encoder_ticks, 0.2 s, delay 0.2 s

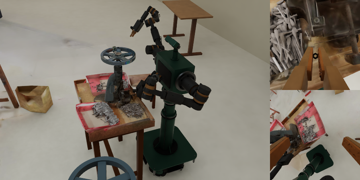R joints 98 30 143 115 123 -97 -94, 183 -491 426, 58 -1 -81, -51 -78 -36, 72. L joints -19 113 14 -105 -71 78 -117, 316 -58 50, 51 -16 -84, -29 -96 0, 6. Camera 872 1473 1243, -28 -78 -56, -94 34 0
3167,2392,3675,3355,3448,943,973,72,1836,3338,2203,852,1244,2937,715,6

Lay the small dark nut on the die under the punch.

3167,2392,3675,3355,3448,943,973,72,1827,3298,2188,829,1255,2897,812,1
